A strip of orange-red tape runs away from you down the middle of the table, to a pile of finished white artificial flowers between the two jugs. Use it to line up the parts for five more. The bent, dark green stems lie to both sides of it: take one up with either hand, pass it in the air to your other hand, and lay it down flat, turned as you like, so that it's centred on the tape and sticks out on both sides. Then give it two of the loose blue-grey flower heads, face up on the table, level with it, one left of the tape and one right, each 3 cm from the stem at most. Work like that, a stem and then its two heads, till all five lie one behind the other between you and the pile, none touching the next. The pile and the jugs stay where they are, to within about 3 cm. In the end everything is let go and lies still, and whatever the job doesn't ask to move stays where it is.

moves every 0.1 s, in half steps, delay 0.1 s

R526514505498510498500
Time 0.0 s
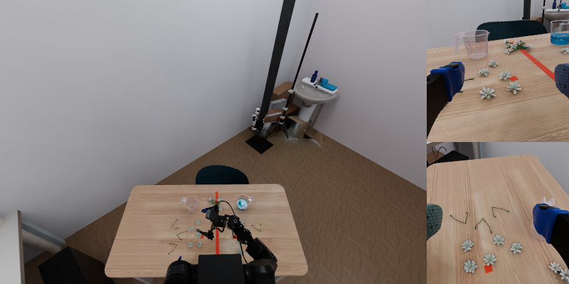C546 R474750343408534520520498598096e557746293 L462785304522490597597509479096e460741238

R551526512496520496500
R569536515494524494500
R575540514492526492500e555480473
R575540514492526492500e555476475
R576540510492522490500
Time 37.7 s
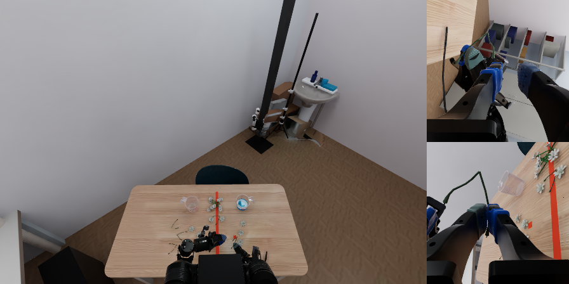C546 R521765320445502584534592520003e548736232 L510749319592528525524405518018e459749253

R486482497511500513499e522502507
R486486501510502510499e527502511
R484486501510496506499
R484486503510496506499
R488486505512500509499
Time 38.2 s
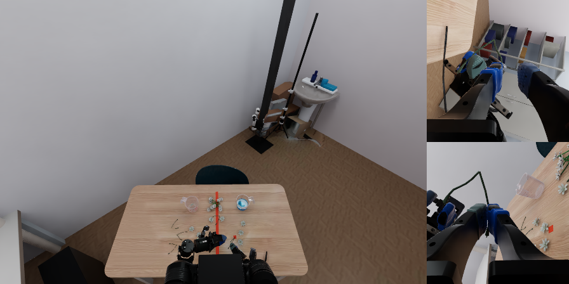C546 R517762319446491584525593526003e550736234 L510749319593528526524405519018e460749253

R488486505512500509499e525508517
R486486503510496506499
R488486503508496504499
R494490502506498502499
R498494502e516502509
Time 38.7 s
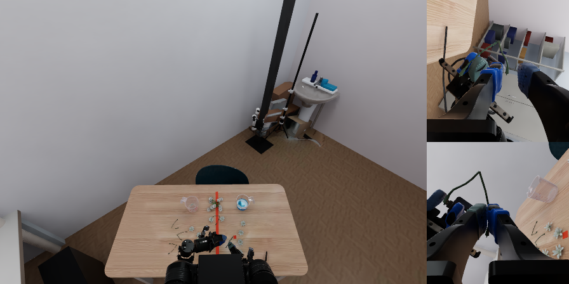C546 R515759320448483584520593531003e553738236 L510749319592528526524405519018e460749253

R500496502
R498496502
R500496502
R500496502
R502496502
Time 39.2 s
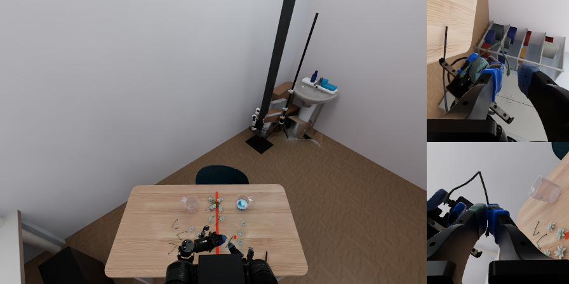C546 R515759320447482583519593532003e555738237 L510749319592528526524405519018e460749253

hold
hold
hold
L512502501500502498500
L522504501
L526502501
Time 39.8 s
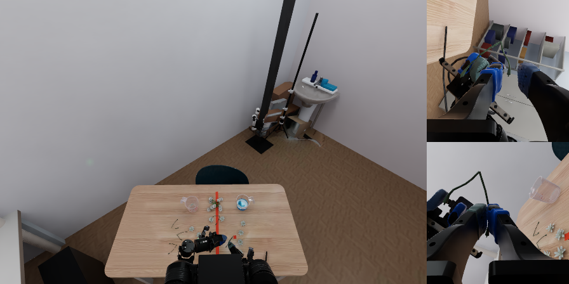C546 R515759320447482583520593532003e555738237 L511749318593528525523405519018e461749253

L522502501
L516500501
L514500499
L514502499
L516502497
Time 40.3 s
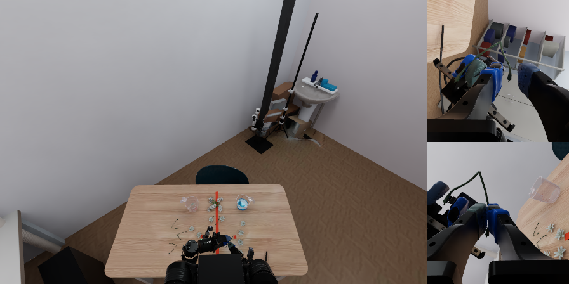C546 R515759320447482583520593532003e555738237 L515750318593527525523405519018e463750253

L514502497
L508500498498502500482
L504500498498502500482
L502500500500500500493
hold
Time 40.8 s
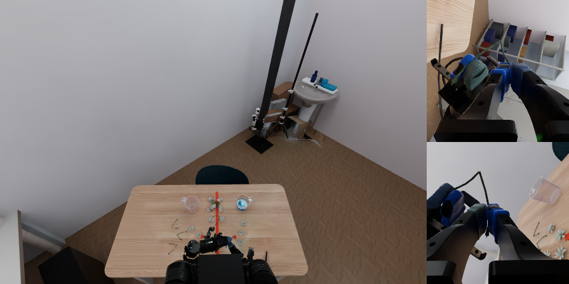C546 R515759320447482583519592533003e555738237 L517750318593528525523405519003e464750252

hold
hold
hold
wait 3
R500500500500500500514
R500500500500500500512
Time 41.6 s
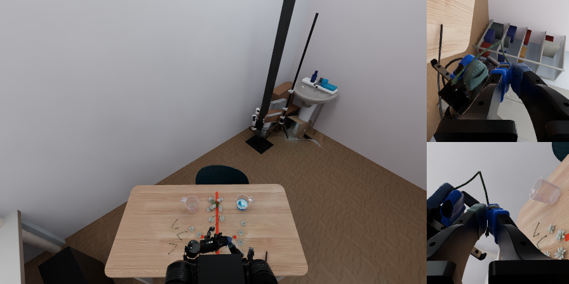C546 R515759320448482583519592533005e555738237 L517750318593528525523405519003e464750253

R500500500500500500508
hold
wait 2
R516510491500500496500 L491514512506502504498
R535518484498498490500 L485526523510502510498
R542532494493492476500 L480540533517502519498
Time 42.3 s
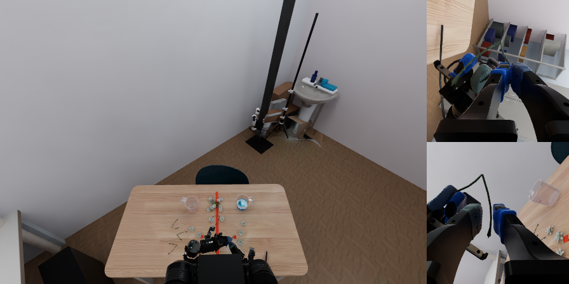C546 R518760319448483584522592533013e559737239 L516752319593528525525405517003e463750254

R542538510492490466500 L480546533527504525498
R539540528494492462500e560488543 L482552533529504529498
R534540538494492460500e556492549 L485552529527504529498
R528536543494488460500 L485552529527504527498
R528532547496490462500 L487552529527504527498e465500522
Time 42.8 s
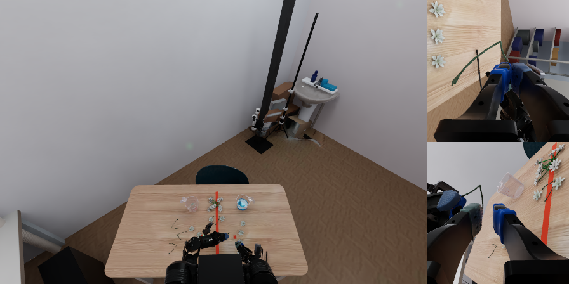C546 R526770324440507580547583529013e571734247 L513764327586542531546411493003e459751259

R528532549496492462500 L487554527527504529498e465498522
R528532551496492462500 L485554525527506531498
R525530553496492464507 L485554527527504529498
R523528555498492464507 L487554527527504527498
R521528555498492464510 L489554525527504527498
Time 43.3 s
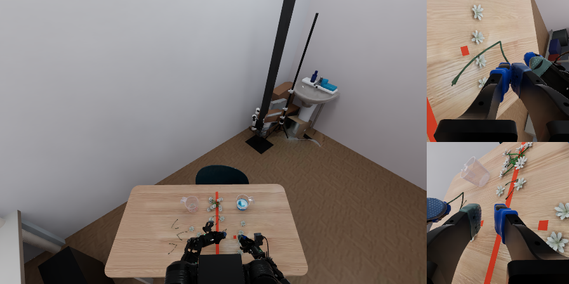C546 R532779336440531574569566529019e575736256 L510777334575553540565429472003e455751263

R521530555496492462506 L489554525527504527498
R521530555496494462509 L489554525527504527498
R519528555498494464507 L487554525525504527498
R517528555498494466510 L489552523527504527498
R515530557496494466506 L491552526527506527498
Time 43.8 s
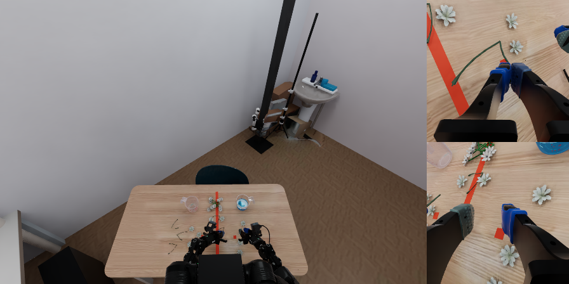C546 R538789347449554567586541532033e575739267 L507790340563558552578455456003e454751266

R513530557496494466509 L493554522527506527498
R509530557496492466506 L491552524527504527498
R507530554496492468508 L495550522525504525498
R506528550497494472505 L495544520523504523498
R500518538499498482500 L497530516517504517498
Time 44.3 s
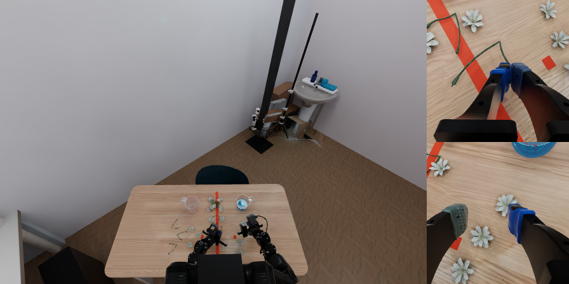C546 R542798358465571561592514536045e571742278 L505803345551559563583485446003e456752271

R497518526499498486500 L499524512513502513498
R495520520499496484500 L499524512512502511498
R495522514497496486500 L502524508510502510498e501498524
R493516514498498490500 L500518510510502508498e499498522
R496512510498498492500 L500512510508504506498
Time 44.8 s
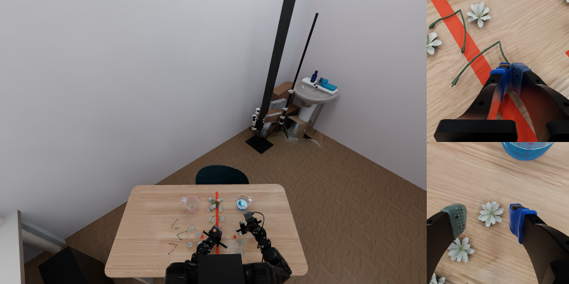C546 R543803362473576559592503538045e568744284 L506809346548557567583497444003e458752275

R494506506 L494512510504500504498
R494502504 L500510506
R494502502 L502512504
R494502500 L502510504
R494502500 L500504504502500502514
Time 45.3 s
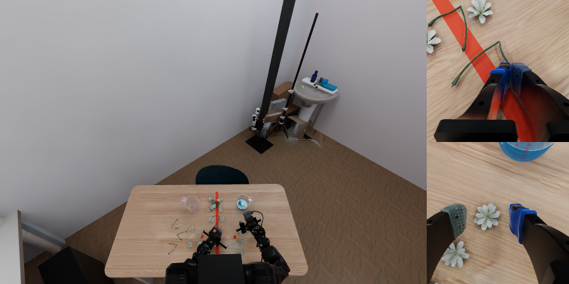C546 R543804363475577559592501539045e567744285 L505812347546556569583499445003e459752277

R494502500 L498504502500500502511
R496500500 L498506500498502502508
L496504500
L494504500
L494504498
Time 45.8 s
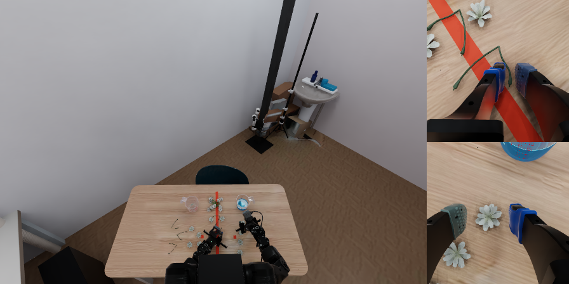C546 R543804363475577558592501539045e566744286 L505812348547556569583500444013e459752277

L498504498
hold
hold
L498504498
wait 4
R500522500 L488478499498498502500
R500544500 L478454497496496504500
R498544498 L456446496496496502500
R494528502 L438454493492494504500
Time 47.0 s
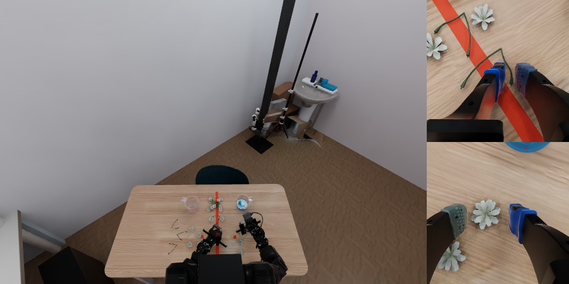C546 R543811362476578557592501538045e564745287 L502806347545560566583500445013e454751275

R496516504 L432464495492494506500
R496508504502500500468 L432470495494494506517
R498502502500500500468 L428478495492494506517
R498502500500500500480 L428482495492494506510
R500500500500500502492 L436488497494494506514
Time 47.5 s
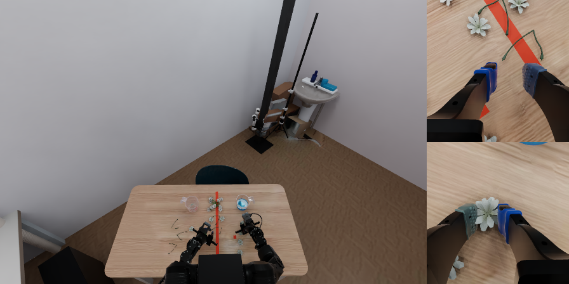C546 R543812363475577558592501538022e562746289 L485801345537570561586499449029e444748270

R500500500500500500492 L448496498496496504513
R500500500500500500492 L456498498496496504508
L464498498
L478494501
L484500501500498500500
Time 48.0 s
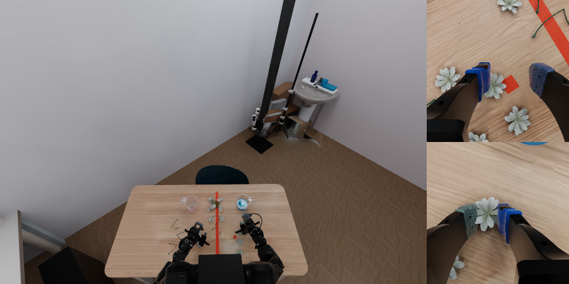C546 R542812363475577558592501539022e562746289 L475802344533574558587500451042e440746269

L488502501
L488504503500498500500
L488504503
L488502505500498500500
L488502507
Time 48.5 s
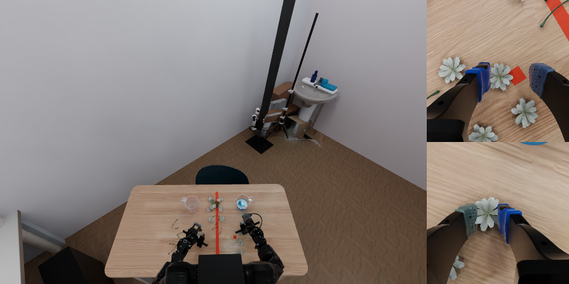C546 R542812363475577558592501539022e562746289 L473804343531576556588499452042e439746269

L492498508
L496494510
L499490512
L500490510
L502488510
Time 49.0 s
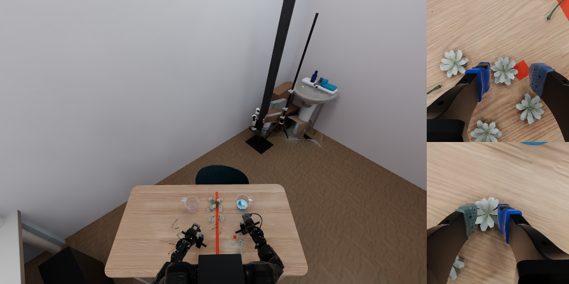C546 R542812363475577558592501539022e562746289 L471806342531577555588499453042e439746269

L502488510
L500492506
L500494506
L500496504
hold
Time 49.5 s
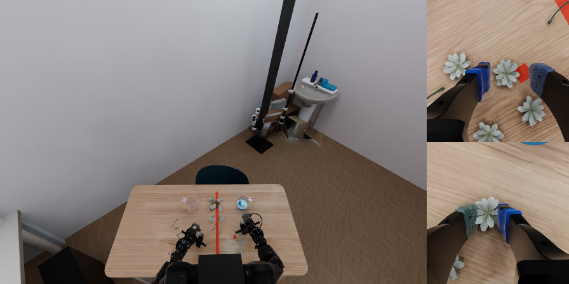C546 R542812363475577558592501539022e562746288 L471805343531576557588499453042e439746269

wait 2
R488480497500494500490 L500520502
R474460493500486500490 L500542502
R452456490502476500490 L498546500
R449470482500470498490 L508534498
R461486484500478498490 L508518500
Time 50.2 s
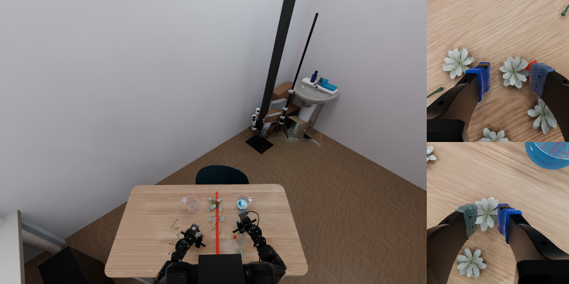C546 R533805362466577554586502551022e564745287 L470811344531576558588500453042e440746271

R457494484500476498490 L506510498498500502471
R445498481500470498490 L506502498498500500471
R453498486500476500490 L506502498500502500482
R452500492502480502490 L506502498500502500490
R450506490500478500490 L504502498498500500490
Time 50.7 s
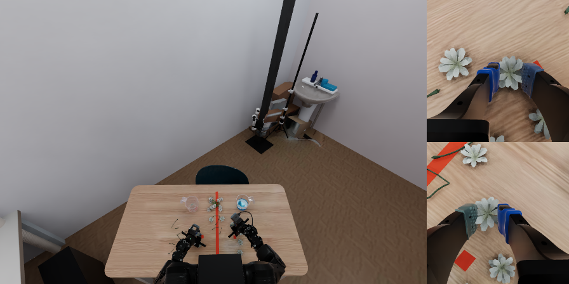C546 R522805357457577547574501567022e563745289 L470812344530576557588500453024e441747272

R449508488500478500490 L504502498500500500490
R468504496500486500490
R476508497500490500490
R480512499502490500490
R478514495500488500490
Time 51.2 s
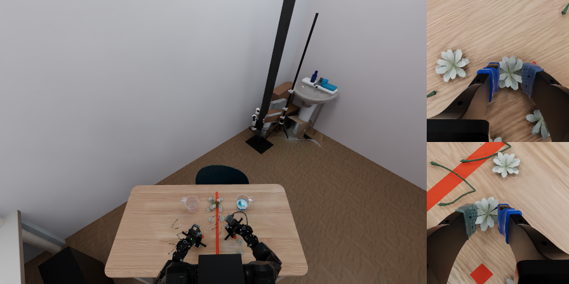C546 R514808355451577540565501576022e560746291 L471812344531576557588500453024e441747272

R482512497500490500490
R484508499500492500490
R490506500
R494508502
R496510500
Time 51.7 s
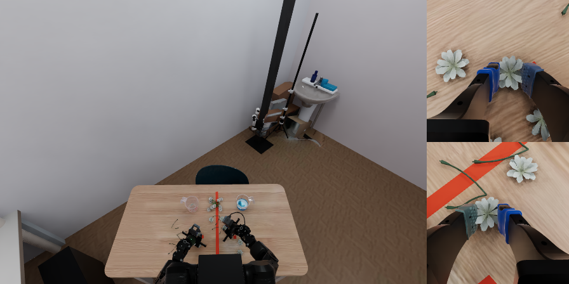C546 R511810355449578538561502579022e557747293 L471812344531576558588500453024e441747272

R496514500
R496510500
R498504500500500500522
R498500502502500500522
R498500502502500500515
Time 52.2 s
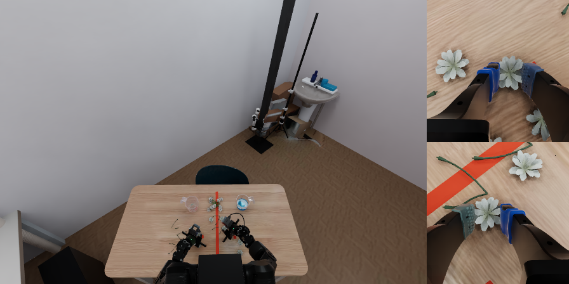C546 R510812354449578538561502579041e556747293 L471812344531576558588500453024e441747272

R498500500
hold
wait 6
R502482500496500504500 L510476506500504500490
R504462500494502506500 L520450511500508500490
R508460502489508512500 L543452524502514498490
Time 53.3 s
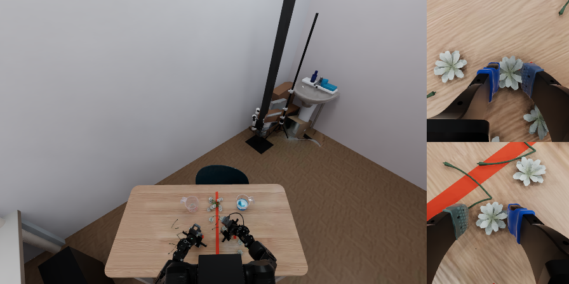C546 R508808355447577536561504579042e556747293 L474808345533576556587499450024e442747273

R518472501485512513500 L553474531502518500490
R516484497485510511500 L553484533502516500490
R518484497483508511500 L549500530504514498490
R518484497483508513500 L535516526502512498490
R520484501485510511500 L527522519500510498490
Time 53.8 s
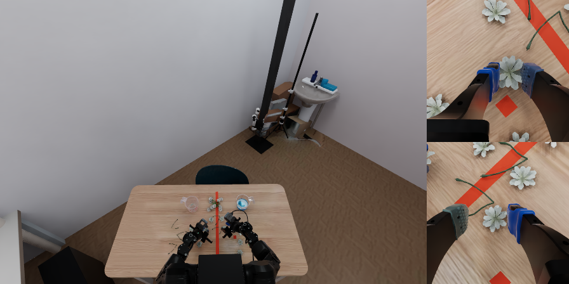C546 R511803355440574531565522572042e559746292 L483808349538577551580500440024e445748278

R514490503492506506500 L517506517
R516490501490506508500 L510506510
R518488499485508511500e518488507 L506510506
R524488503487510511500e520486507 L504514504
R522496501492504502500 L504504506
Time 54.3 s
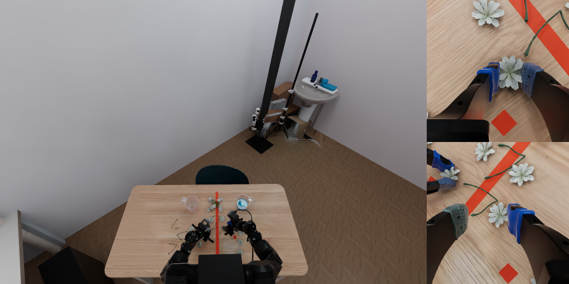C546 R513800354435571527567537565042e561745292 L485812351540576551579500439024e448748282

R518494503492504504500 L504498504502500500519
R514490501490506508500 L504496502502500500519
R516488503490508508500 L504498502500500498514
R518486503490508508500
R514490503494504506500 L502496502
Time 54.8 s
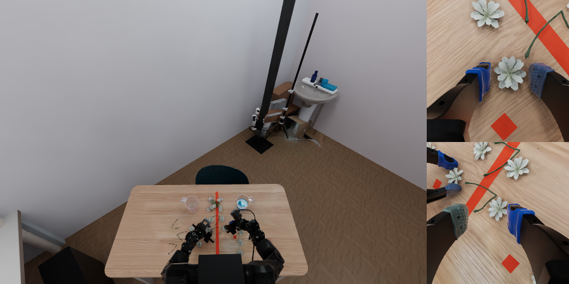C546 R515798354432570524567546558042e563744293 L486812351540576551579500439042e448749282

R510494502
R508498502
R506498502
R506498502
R506498502
R504498500
hold
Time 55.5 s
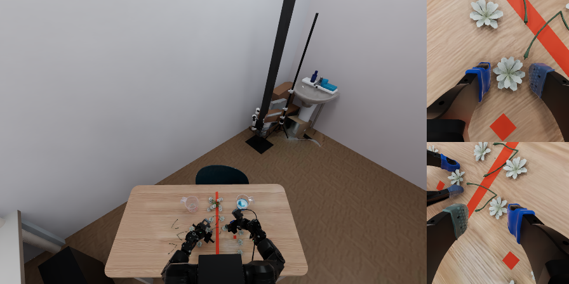C546 R517797354432569524567547557042e564743293 L486812351540576551579500439042e448749282

hold
hold
hold
L484478491498502504500
L469454480496506506500
L445456473496506508500
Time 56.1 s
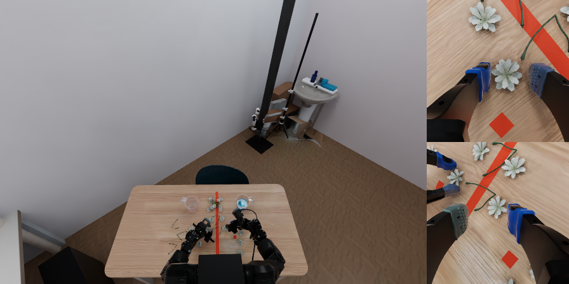C546 R517797354432569524567547557042e564743293 L485806351541576550577500437042e445747281

L428478457491508512500
L426484454489508512500
L447492469494504508500
L447496469494504508500
L442496459492508508500
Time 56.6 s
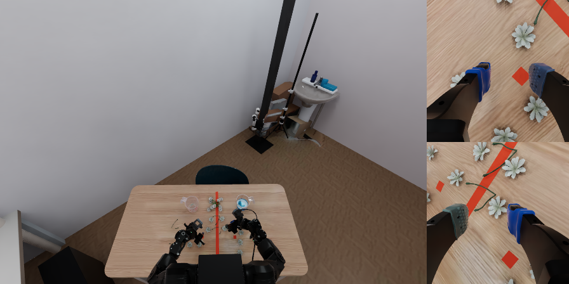C546 R517797354432569524567547557042e564743293 L472801344539581543573501432042e434742275

L426494456489508512500
L445498469494504510500
L447500469494504510491
L442500461492508510491
L426500456489508512494
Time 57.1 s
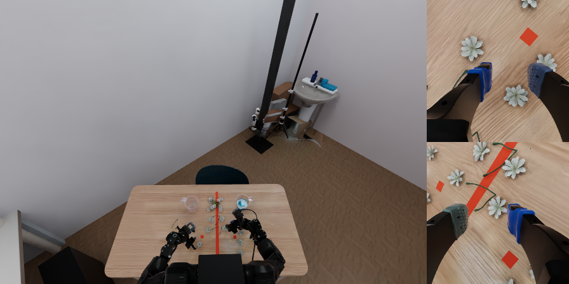C546 R517797354432569524567547557042e564743293 L459799336536586536568501427034e427736271

L445500469494504508500
L447502467494504508493
L442504461492508508493e468456496
L426506454489508512500e464448498
L441506467491506512500
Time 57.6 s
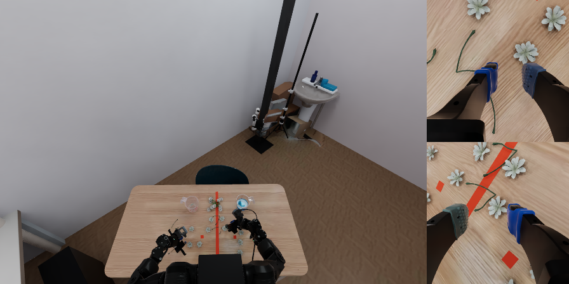C546 R517797354432569524567547557042e564743293 L446800327533590528563500423027e420729269

L449504476494504510493
L453506472492506508494
L449508472494504510500
L455510472494504508500e486472505
L469510475494504504500e488476509
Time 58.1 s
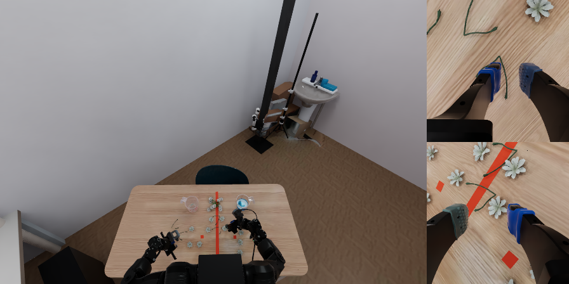C546 R517797354432569524567547557042e564743293 L436801322530593523560500420021e417723269

L471508487496502506500
L478504497500502504500
L482508491498502504500
L484510489
L484510491498502504500
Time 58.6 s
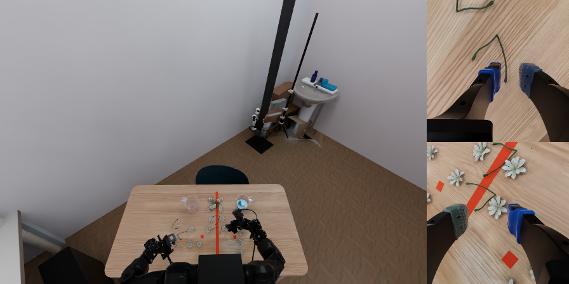C546 R517797354432569524567547557042e564743293 L432802320528594521559500419021e416721270

L484510491e495490512
L486510491498502502500e495490514
L486502497
L490498506
L494500500
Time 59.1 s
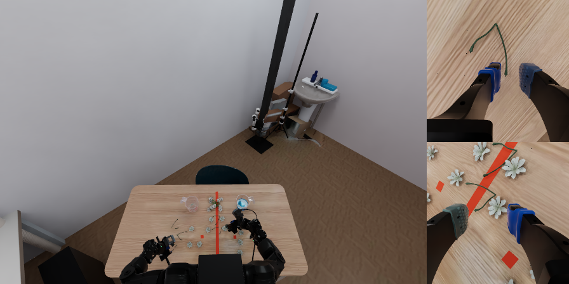C546 R517797354432569524567547557042e564743293 L430804319527594519558500418021e415720272

L496502498
L496502498
L496502498
hold
hold
